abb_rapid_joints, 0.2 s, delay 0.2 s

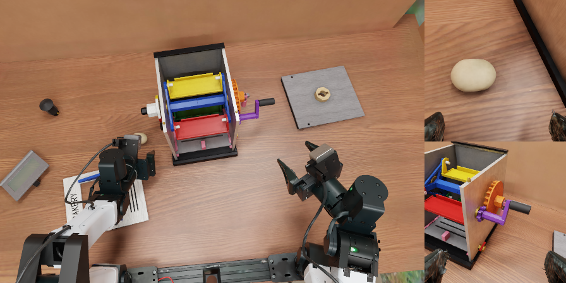R joints -18 30 32 -23 -42 -18, 246 -210 271, 87 41 -28, 45 -89 6, 69. L joints -7 87 25 22 6 1, 355 189 62, 74 -20 -65, -21 -98 7, 78. Camera 54 -9 947, 34 -2 -94, -9 -100 -1
T_ROB_R: MoveAbsJ [-18.3,30.3,31.5,-23.4,-41.7,-17.7], vmax, fine, tool0;
T_ROB_R: g_MoveTo 69.3;
T_ROB_L: MoveAbsJ [-6.8,87.3,25.3,22.0,6.0,0.6], vmax, fine, tool0;
T_ROB_L: g_MoveTo 78.4;

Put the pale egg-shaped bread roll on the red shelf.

T_ROB_R: g_MoveTo 69.7;
T_ROB_L: MoveAbsJ [-6.5,87.6,25.7,22.4,1.4,1.2], vmax, fine, tool0;
T_ROB_L: g_MoveTo 79.2;
